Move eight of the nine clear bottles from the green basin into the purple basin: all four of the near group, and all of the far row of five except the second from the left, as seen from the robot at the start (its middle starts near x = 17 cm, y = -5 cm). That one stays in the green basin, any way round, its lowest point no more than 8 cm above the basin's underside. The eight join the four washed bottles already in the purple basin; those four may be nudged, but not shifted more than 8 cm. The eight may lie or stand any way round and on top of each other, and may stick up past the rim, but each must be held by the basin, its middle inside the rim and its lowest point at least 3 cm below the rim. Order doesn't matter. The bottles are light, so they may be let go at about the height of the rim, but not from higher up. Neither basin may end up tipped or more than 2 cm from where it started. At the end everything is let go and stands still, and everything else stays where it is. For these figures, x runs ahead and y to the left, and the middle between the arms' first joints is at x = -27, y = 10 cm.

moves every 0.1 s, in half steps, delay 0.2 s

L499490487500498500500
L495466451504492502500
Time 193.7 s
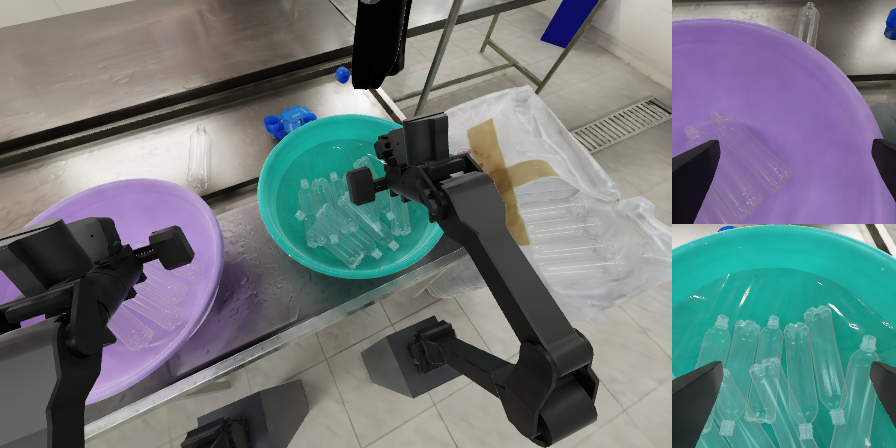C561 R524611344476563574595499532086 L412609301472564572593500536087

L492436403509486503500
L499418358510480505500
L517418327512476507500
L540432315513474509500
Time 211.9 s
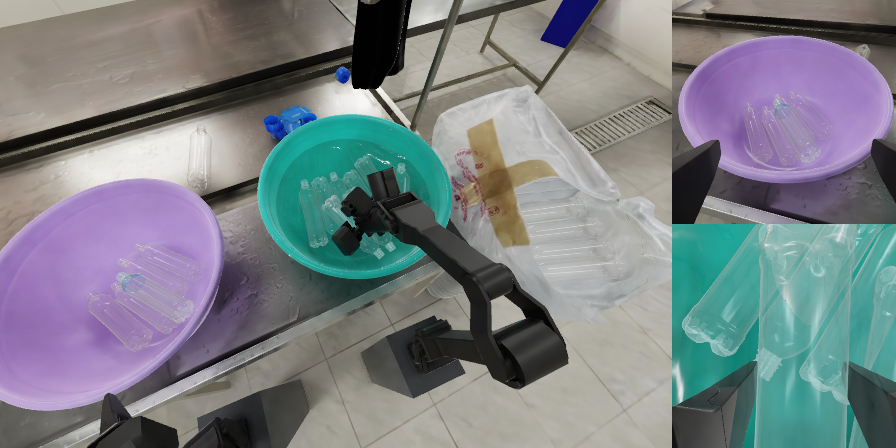C561 R508655337453578541566501575045 L428586237444546569578501562086

R455406489512492482504
R449408490512492482500
R441414490512492482500
R440416491512494482500
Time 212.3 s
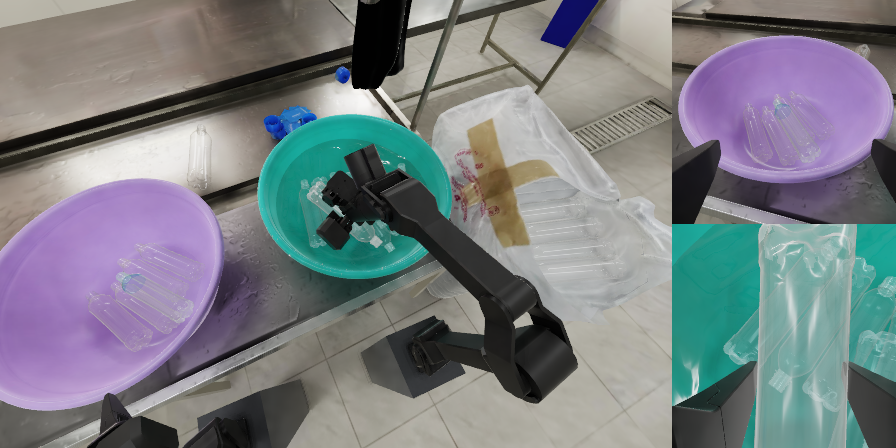C561 R500635334460580545560487579045 L428586237444546569578501562086

R438418492512492482500
R434418493512492482500
R459452496508496490500
R487486499
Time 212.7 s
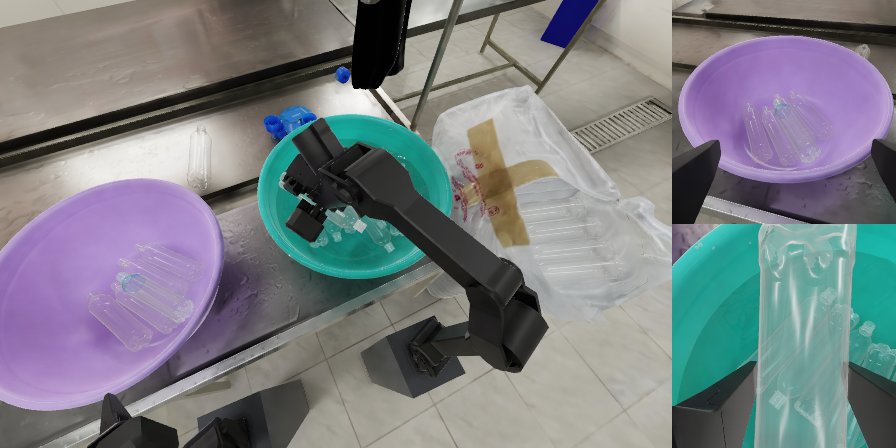C561 R487619333467580549553472580045 L428586237444546569578501562086

hold
hold
hold
hold
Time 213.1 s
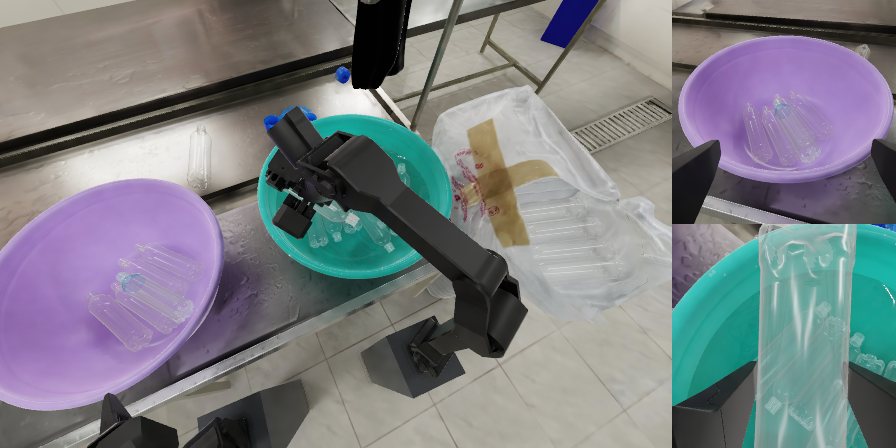C561 R484615333469580551551469580045 L428586237444546569578501562086

R479494501502498503500
R421478503510494515500
R349458495515490531500
R289444472518486546500
R258436439514484555500
R260436405509482558500
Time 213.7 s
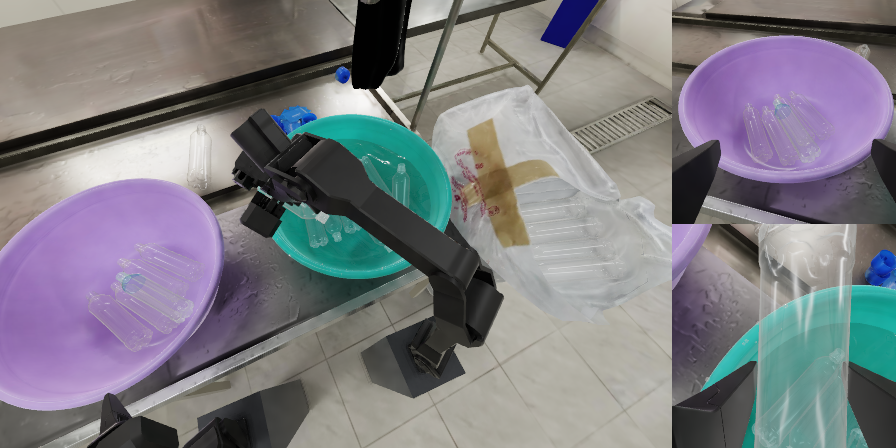C561 R463610332456571554551470581045 L428586237444546569578501562086

R288442382503480556500
R339454387499484546500
R404472422497490528500
R464488466499496513500
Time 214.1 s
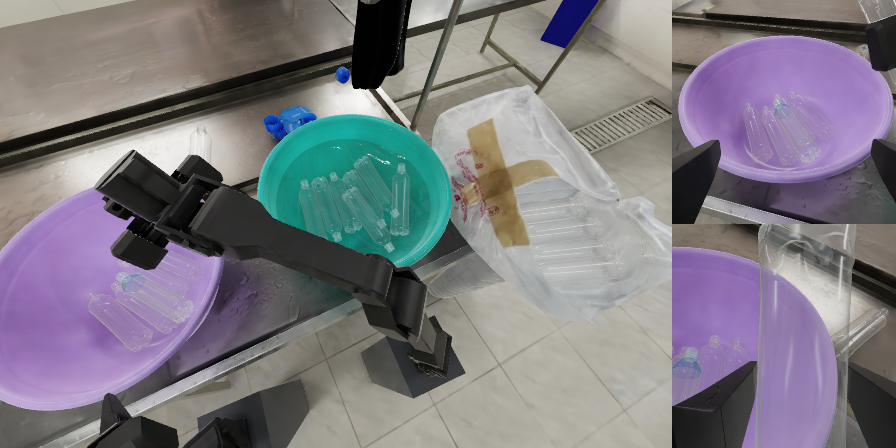C561 R418600313427546550549485586045 L428586237444546569578501562086

R495494496
R502498503
R501496502
hold
